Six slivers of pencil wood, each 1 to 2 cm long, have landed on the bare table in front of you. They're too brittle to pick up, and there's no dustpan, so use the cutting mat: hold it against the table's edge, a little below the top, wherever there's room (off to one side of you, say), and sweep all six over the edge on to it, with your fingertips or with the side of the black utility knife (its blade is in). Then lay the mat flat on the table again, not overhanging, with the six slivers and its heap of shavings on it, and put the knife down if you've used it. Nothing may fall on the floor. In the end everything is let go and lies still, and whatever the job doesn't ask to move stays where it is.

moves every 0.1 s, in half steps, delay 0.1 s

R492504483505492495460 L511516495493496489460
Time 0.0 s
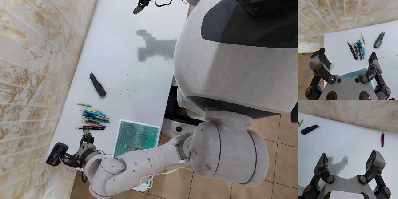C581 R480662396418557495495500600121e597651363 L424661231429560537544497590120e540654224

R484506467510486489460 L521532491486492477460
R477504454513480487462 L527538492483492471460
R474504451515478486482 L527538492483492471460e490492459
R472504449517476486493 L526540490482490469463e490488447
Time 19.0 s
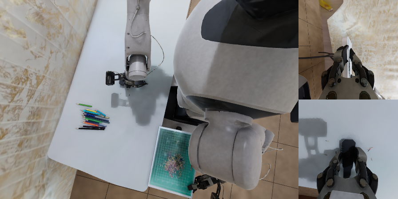C581 R467711308464593500498499600042e498604372 L553704167409510461488401503002e592635237

R502502500500500500491e489474480 L507516494
R504502501500500500490e486468475 L499522496
R500496502502498501494 L497522497
R503498497 L499516494
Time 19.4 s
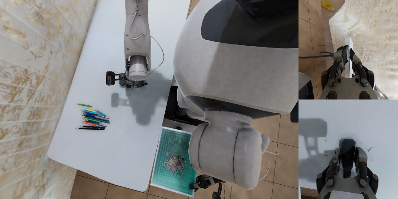C581 R468712309464593500498499600040e497601369 L555708167409511461487401503002e590638233

R501500498 L499508494
Re490470474 L497504495
Re488462466 L494504499
R494494501 L490504500
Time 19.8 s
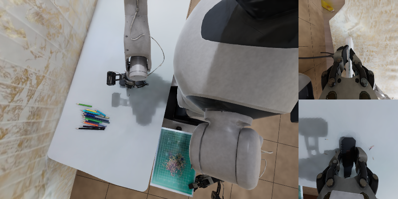C581 R469712308465594500499500600040e496599366 L554710167409511460487401503002e587640232

R498496500 L493502497
R500500500 L494500499
Re494476475 L490500500
Re494476475 L492500500
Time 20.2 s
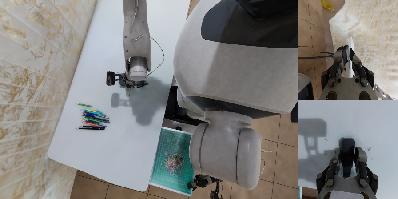C581 R469712308464593500499500600040e495596364 L553711167409511460486401503002e587640232

R494496501 L494500501
hold
hold
hold
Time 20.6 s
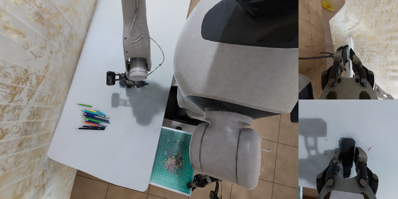C581 R468712308464593500498499600040e494593361 L552711167409511460487401503002e587640233

hold
R504500499 L498500499
R508498498 L496500499
R508500498500500500461 L496500499
R503500497500500500461e498484482 L496498499
R497500495500500500464e496482476 L498500499500502500498
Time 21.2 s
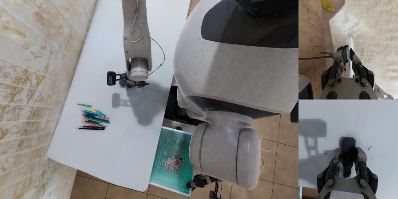C581 R469711308463593500498499600036e494593361 L551711167409511460487401504002e587640233

R490500494500498500465
R488500493500500500465 L500500498
R491500496
R493500496 L500500498
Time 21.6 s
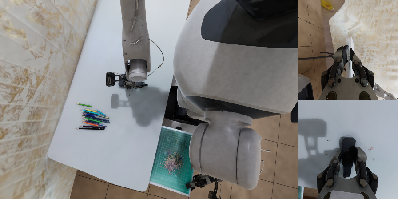C581 R468711307463593500498499600036e494591358 L551711167409511461487401504002e586641233

R492500494e498490482
R495500495e498490482
R497500497500500500514
hold
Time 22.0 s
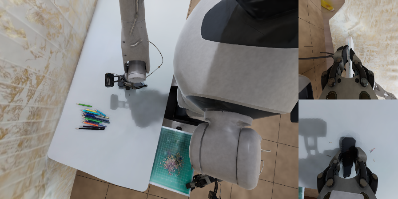C581 R467711306464593500498499600037e494590355 L551711167409511461487401504002e586641233

hold
R500500498500500500492
R500500498500500500490
R500500500500500500493
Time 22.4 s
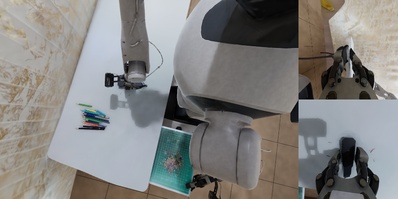C581 R467711306463593500498499600043e494590355 L551711167409511461487401504002e586641233

hold
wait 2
R502500500
R506500501 L498500500
R506500480
